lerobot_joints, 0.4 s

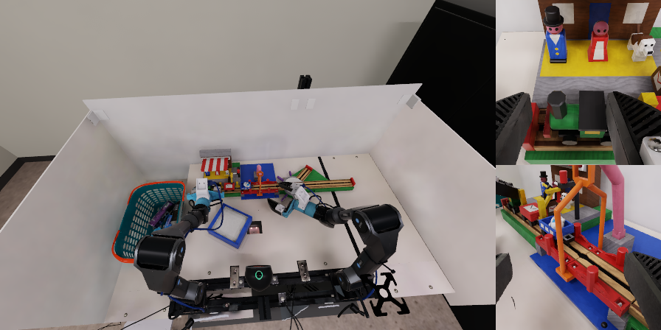R joints 8 103 -28 -46 -65 14, 357 -72 103, 63 75 -20, 77 -64 0, 89. L joints -11 95 -36 -15 -26 10, 431 245 83, 87 -3 -48, -4 -100 -1, 57. Camera -68 77 866, 62 -3 -79, -7 -100 -1
{"right_j1.pos": 7.9, "right_j2.pos": 103.3, "right_j3.pos": -27.8, "right_j4.pos": -45.6, "right_j5.pos": -64.6, "right_j6.pos": 14.5, "right_grip.pos": 96, "left_j1.pos": -11.2, "left_j2.pos": 94.5, "left_j3.pos": -35.6, "left_j4.pos": -15.2, "left_j5.pos": -25.9, "left_j6.pos": 10.1, "left_grip.pos": 62}

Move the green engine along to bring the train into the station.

{"right_j1.pos": 7.9, "right_j2.pos": 103.3, "right_j3.pos": -27.8, "right_j4.pos": -45.6, "right_j5.pos": -64.6, "right_j6.pos": 14.5, "right_grip.pos": 97, "left_j1.pos": -8.5, "left_j2.pos": 93.9, "left_j3.pos": -34.5, "left_j4.pos": -11.5, "left_j5.pos": -24.8, "left_j6.pos": 7.1, "left_grip.pos": 62}
